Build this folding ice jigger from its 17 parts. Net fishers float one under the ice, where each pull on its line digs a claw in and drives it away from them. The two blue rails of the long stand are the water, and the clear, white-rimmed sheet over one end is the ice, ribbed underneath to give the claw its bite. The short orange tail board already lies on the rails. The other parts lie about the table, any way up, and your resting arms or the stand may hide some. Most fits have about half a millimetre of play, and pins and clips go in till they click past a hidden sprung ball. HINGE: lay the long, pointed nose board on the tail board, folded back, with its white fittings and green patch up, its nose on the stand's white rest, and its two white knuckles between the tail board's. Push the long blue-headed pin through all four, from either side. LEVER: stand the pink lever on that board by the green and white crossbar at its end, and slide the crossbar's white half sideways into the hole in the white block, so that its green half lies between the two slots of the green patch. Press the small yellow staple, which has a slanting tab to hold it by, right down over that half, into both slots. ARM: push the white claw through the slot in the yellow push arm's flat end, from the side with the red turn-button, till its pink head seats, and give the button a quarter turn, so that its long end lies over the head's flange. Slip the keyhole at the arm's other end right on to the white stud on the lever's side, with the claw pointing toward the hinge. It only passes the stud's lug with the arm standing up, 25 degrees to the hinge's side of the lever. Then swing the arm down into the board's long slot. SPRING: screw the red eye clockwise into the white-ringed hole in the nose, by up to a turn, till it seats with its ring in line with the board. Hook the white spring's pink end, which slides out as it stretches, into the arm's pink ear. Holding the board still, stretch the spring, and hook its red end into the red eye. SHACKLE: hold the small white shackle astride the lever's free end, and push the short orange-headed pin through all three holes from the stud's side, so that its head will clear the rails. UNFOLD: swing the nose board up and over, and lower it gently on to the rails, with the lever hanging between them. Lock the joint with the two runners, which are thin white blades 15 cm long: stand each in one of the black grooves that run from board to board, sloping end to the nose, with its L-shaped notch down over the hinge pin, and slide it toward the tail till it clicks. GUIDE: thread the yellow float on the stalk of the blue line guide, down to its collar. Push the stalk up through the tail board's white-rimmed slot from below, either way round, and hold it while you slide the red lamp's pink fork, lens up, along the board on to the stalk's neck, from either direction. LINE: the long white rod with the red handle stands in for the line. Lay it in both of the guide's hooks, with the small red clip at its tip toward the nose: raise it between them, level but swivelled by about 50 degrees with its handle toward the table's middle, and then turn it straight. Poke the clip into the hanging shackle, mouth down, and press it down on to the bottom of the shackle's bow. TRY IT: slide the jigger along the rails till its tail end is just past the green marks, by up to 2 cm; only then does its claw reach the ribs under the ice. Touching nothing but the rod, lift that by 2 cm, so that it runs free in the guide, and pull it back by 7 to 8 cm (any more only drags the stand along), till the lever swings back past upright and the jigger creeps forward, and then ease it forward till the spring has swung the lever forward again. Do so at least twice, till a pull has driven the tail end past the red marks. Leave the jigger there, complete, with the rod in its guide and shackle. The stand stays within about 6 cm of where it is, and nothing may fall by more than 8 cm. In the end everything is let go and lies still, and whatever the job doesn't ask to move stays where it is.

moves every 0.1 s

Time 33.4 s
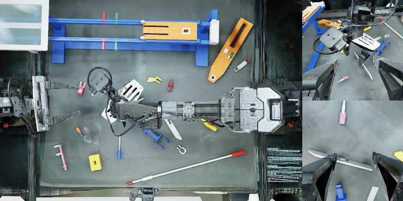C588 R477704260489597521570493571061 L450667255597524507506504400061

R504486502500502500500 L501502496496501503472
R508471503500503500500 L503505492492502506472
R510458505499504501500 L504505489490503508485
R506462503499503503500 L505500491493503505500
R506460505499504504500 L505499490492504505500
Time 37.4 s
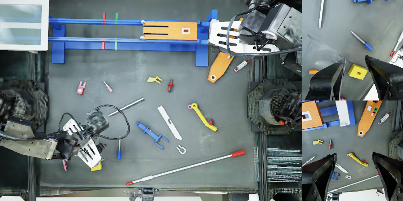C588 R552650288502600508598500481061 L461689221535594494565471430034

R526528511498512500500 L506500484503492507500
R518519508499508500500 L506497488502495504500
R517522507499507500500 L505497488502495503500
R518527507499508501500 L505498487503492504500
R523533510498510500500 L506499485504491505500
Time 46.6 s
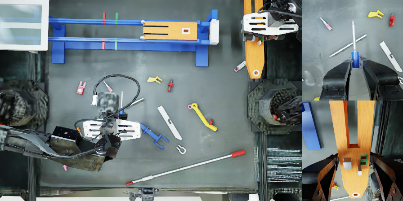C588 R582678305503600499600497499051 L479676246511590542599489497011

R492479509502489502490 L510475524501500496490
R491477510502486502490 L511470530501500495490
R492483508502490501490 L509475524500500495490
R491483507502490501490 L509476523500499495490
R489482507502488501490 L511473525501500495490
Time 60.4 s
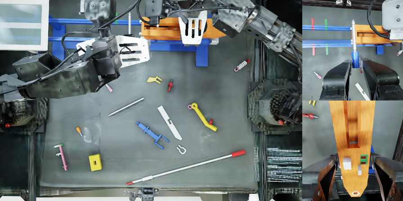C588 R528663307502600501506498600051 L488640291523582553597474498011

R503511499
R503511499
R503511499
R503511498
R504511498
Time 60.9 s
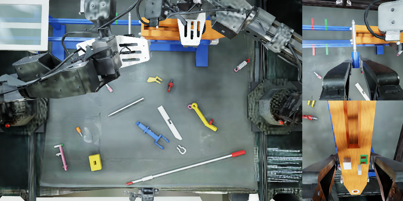C588 R528665307502600502506498600051 L488640291523582553597474498011

R505509499
R505509499
R504509499
R503508498
R504508499
R504510498498500497490
R504509499499500497490
R505510499498500497490
R504509498498500497490
R504509498498500498490
R504508499
R504508499
R502503499
R500497500499500499490
hold
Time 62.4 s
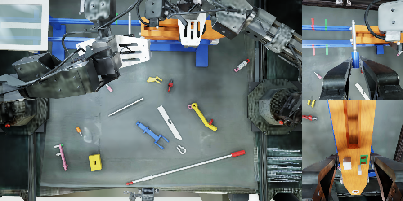C588 R528665307502600502506498600051 L488640291523582553597474498011

hold
hold
hold
hold
hold
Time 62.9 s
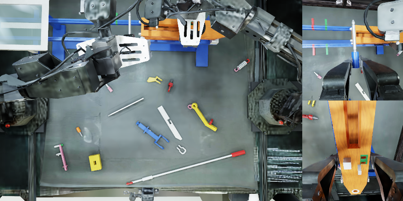C588 R528665307503600501506499600051 L488640291523582553597474498011

R500497501
R500495501
R500494501500500500490
R500494501500500499490
R501494501500500498490
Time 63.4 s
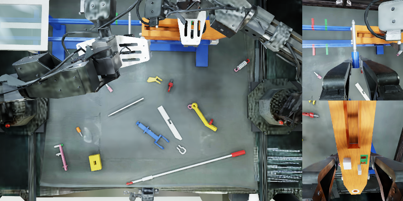C588 R528664306505600500506500600051 L488640291523582553597474498011

R502493501500500498490
R501495500
R500496501
R499498501
R498498501
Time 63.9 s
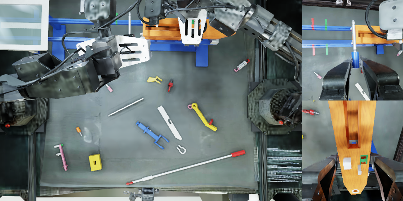C588 R529663306507600500506500600051 L488640291523582553597474498011

R499498501
R499498501
R499498501
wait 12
R500501499501500499490
R500502499
R500504499
R500506499
R501509499
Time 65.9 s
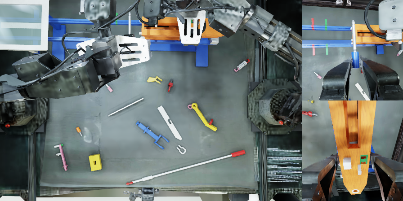C588 R528663307506600502505498600051 L488640291523582553597474498011

R502511498
R503511498
R503511498
R503511497499500497490
R504512498499501497490
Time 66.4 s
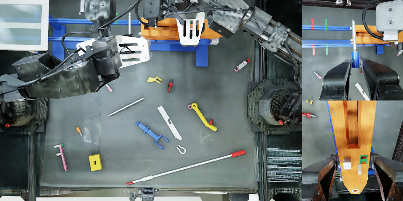C588 R528664307505600502505498600051 L488640291523582553597474498011

R504512497499500497490
R504511497498500497490
R504510498499500497490
R504509499499500497490
R505510499498500497490
R505509498498500497490
R505509499498500497490
R504508499499500497490
R505508499499500497490
R504508498498500497490
R504508499498500497490
R504508499498500497490
R505509499498501497490
R505508499498501497490
R502503500499500498490
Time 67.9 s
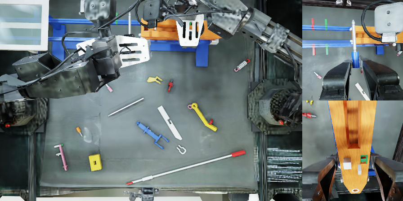C588 R528666306506600502505498600051 L488640291523582553597474498011

R499499500
R498497501
R497497500
R497498501
R497497501
R497498501
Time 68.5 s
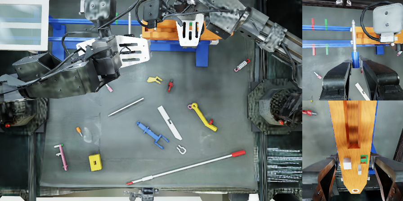C588 R529666306508600501505499600051 L488640291523582553597474498011

R497498501
R497499500
R497498501
R498500500
hold
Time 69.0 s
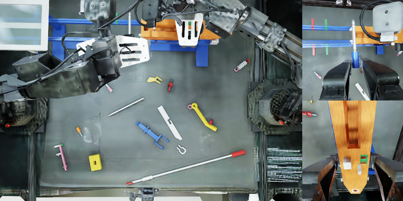C588 R528665306508600501505498600051 L488640291523582553597474498011

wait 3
R500498500
R500495500
R500494500
R500494501
R502494500
R505494500499500499490
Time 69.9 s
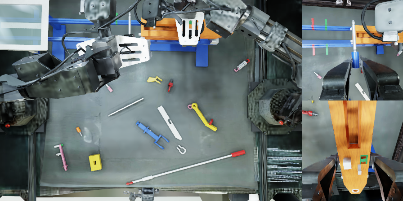C588 R528663306508600501505499600051 L488640291523582553597474498011

R504495500
R503496500
R502498501
R502498502
R502499502
R502498502
R501498501
R501498501
R501498501
R501498501
hold
R501498501
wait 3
R501499501499501500490
R501498500498501500490
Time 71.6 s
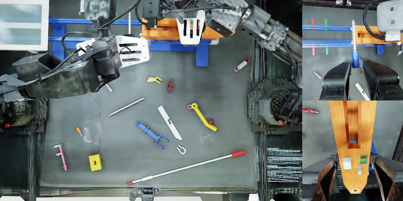C588 R529662306509600500505500600051 L488640291523582553597474498011

hold
hold
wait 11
R500503501
R500505501501500500490
R500507501
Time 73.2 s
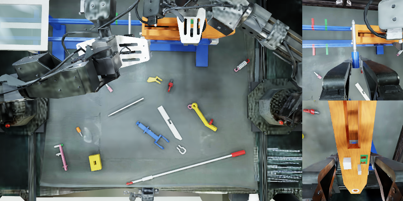C588 R528662306508600499505500600051 L488640291523582553597474498011

R501508500
R503511498
R503510498
R502509498
R503510497
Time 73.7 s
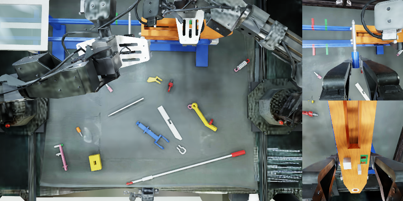C588 R528664307507600500505500600051 L488640291523582553597474498011

R503510497
R504511497499499497490
R504509497
R504509497
R504509497
R504509497
R505508498
R504508497
R505508498
R504508497
R504508497
R504508497
R504508498
R504508497
R504508497
R502503498499500498490
R500497500
R500498499
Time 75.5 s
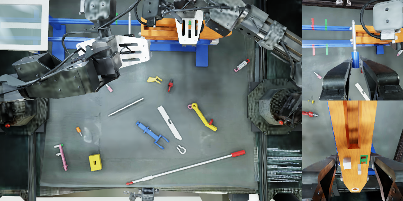C588 R528665307508600499505500600051 L488640291523582553597474498011

hold
hold
hold
R500498500
R500496500
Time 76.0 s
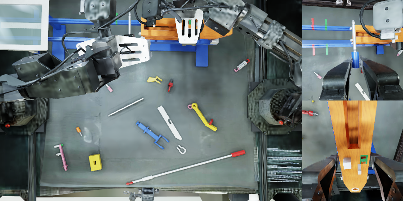C588 R528664307508600499505501600051 L488640291523582553597474498011

R501493498
R504493498501499498490
R503494498
R501496499
R499497499
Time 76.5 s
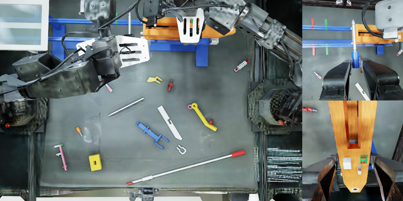C588 R529663307511599499505500600051 L488640291523582553597474498011

R500497498
R499497498
R499497498
R499498497
R499498498
R499498498
R500498498
R500498498
hold
R501498500
hold
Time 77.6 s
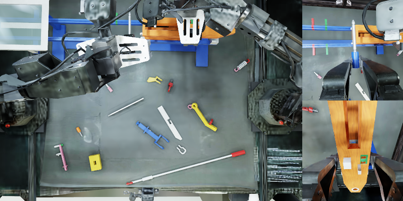C588 R529662306510599500505500600051 L488640291523582553597474498011

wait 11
L497505502
R499500501 L494509505
R499501501 L491511506
L491509506
L491508508
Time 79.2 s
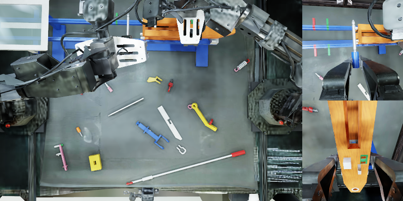C588 R529662306510599500505500600051 L487643292523582552597475497011

R500502500 L492508506
L492507507
L492508506
L493507506
L495504505
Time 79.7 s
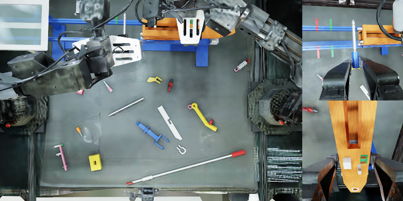C588 R529662306510599500505500600051 L484645293523582552597475497011

L497503504
L498502504
L498502503
L497502503
L497501504
L498501502
L499501501
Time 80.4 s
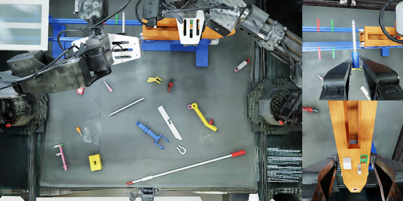C588 R529663306510599500505500600051 L484646294523582552597475498011

L499500500
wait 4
R500501501
hold
R500502500
R500503500
R500503500
R500504500
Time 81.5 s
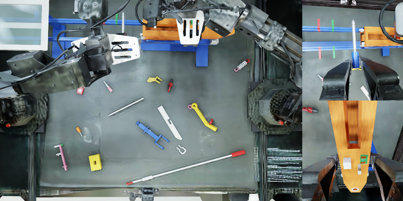C588 R529663306510599500505500600051 L484646294523582552597475498011

R500503500
R500503499
R500503500
R500503500
R500503500
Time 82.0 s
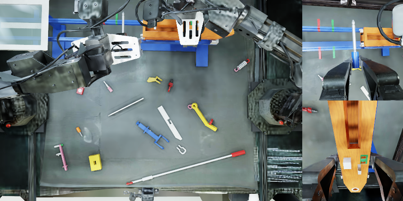C588 R529665306511599500504500600051 L484646294523582552597475498011

R500503500
R500503500
R500503500
R500503500
R500503500
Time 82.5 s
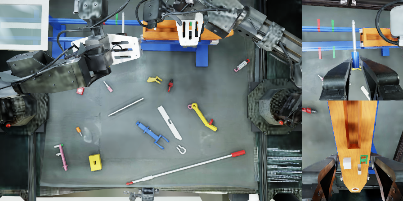C588 R529666306511599500504500600051 L484646294523582552597475498011

R500502500
R500502500
R500503500
R500502500
R500502500
R500502500
R500502500
hold
R500501500499500499514
R500502500499500499511
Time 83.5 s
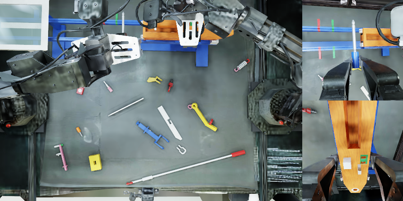C588 R529666306510599500504500600055 L484646294523582552597475498011

R500502500499500499510
R499502500
R498501500
R499501501
hold
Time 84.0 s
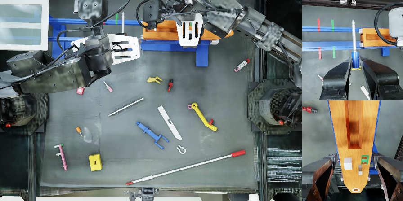C588 R530667306511599499504501600060 L484646294523582552597475498011

R499499501
R499499501
R499499501
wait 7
R499485500 L506509491
R497470500 L512516480499501500490
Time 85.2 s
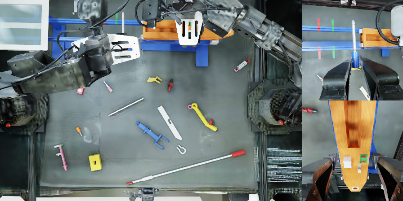C588 R529665306511599499505500600060 L484646294523582553596474499011

R496461500501499500500 L516524472498502501490
R497473500 L513520476498503501490
R497483497502495504500 L513521476498502501490
R495487495504490508500 L515525474498502501490
R495487493504490508500 L514525474498502502490
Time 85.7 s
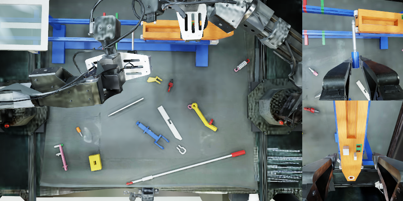C588 R527654307506600503498497600060 L490655284524583550596473499011

R496489490505488510500 L512523479499503502490
R497493488506486511500 L510522486
R496493488508484513500 L508521494
R496494487508484513500 L507520497
R495495487509484513500 L506518501
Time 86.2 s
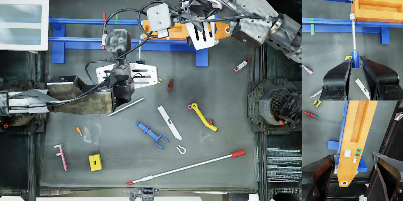C588 R525651304486598512478485596060 L494662281524584549596473498011

R496496486509484513500 L505518503
R495496486510484513500 L503513503
R495496487510485513500 L501508502
R495497487511485512500 L500506501
R495498487511485512500 L499505501
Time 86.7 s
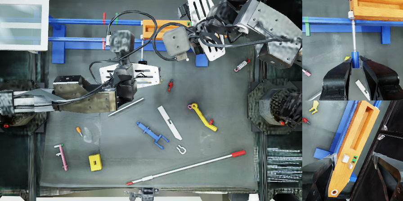C588 R523649301464591522460464584060 L495665282525584549596473497011

R495499487511486512500 L500505500
R495498488511487512500 L500505500
R495499486512487512500 L500503500
R494499486513487512500 L499502501
R494500487512488511500
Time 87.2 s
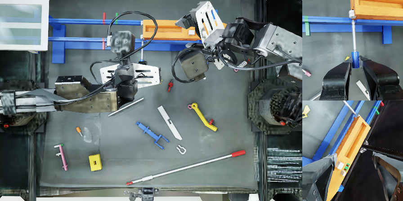C588 R520647297443577529453440565060 L495666282524584549597474497011

R495501488511489510500
R497503491508492507500
R497502490509493507500
R496502489510492508500
R496502489509493507500
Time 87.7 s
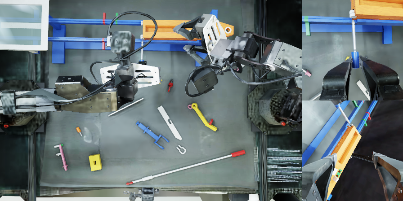C588 R519645294430564532454426549060 L495666282524584549597474497011

R497503493504496504500
R498505495
R500507497
R500507496
R500507496
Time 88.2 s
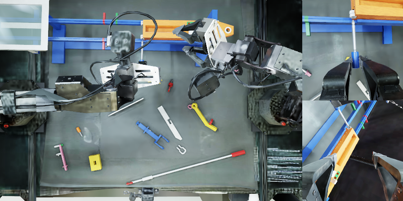C588 R519645293427561532455422544060 L495666282524584549597474497011

R500504498
R499502498
hold
hold
hold
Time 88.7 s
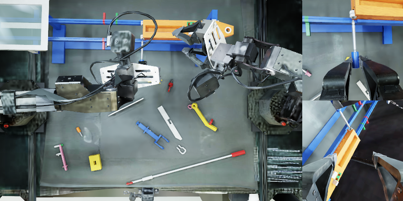C588 R518646292427561531455423545060 L495666282524584549597474497011

R500502500
hold
hold
hold
L501501501
L502502503
L501502502
hold
L501502500
L501502499
hold
L500502499
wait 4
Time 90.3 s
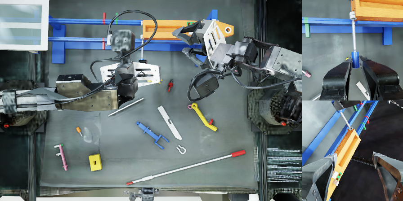C588 R518646292427561531455423545060 L495666283524584549597474497011

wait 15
L501500501
hold
L501500502
L501499504
L501499505
L501500507
L500499508
L500499509
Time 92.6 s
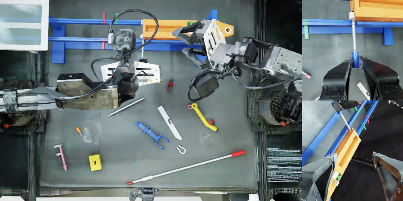C588 R518646292427561531455423545060 L495667283524584549597475496011

L500499508
L500498508
L500498508
L500498508
L500498508
L500498507
L500497508
L499498508
L500498507
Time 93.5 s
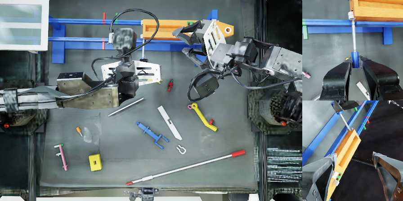C588 R518646292427561531455423545060 L495667283524584548597475496011

L499499507
L499498507
L499499507
L499498507
L499498507
L499498507
L499498505
L499499503
L499498501
L499498500
L499498498
L498498496
L497498497
L497496497
L496495497
L495495497
L496495499
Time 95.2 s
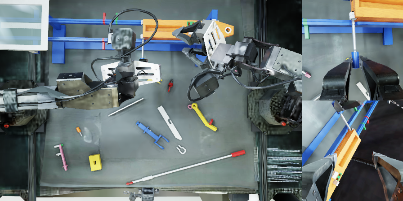C588 R518646292427561531455423545060 L495667283524584548597475497011

L496496501
L497496502
L497496504
L497497505
L496496507
L497497507
L497496507
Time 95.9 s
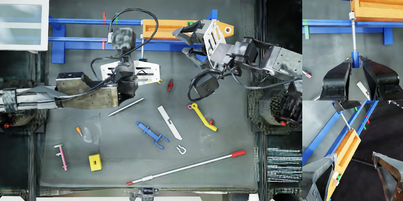C588 R518646292427561531455423545060 L495666283524585548597475496011

L497496507
L497496507
L496497507
L497496507
L497496507
L497496507
L497496507
L497496505
L496497503
L496497502
L497496500
L496496498
L496497497
L496495497
L495494497
L495494499
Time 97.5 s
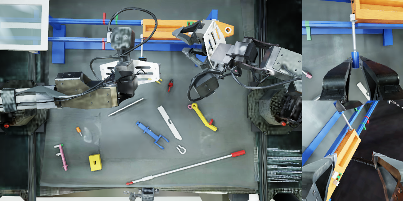C588 R518646292427561531455423545060 L495666284523584549597475497011

L496495499
L497497499
L497497501
L497497503
L497497504
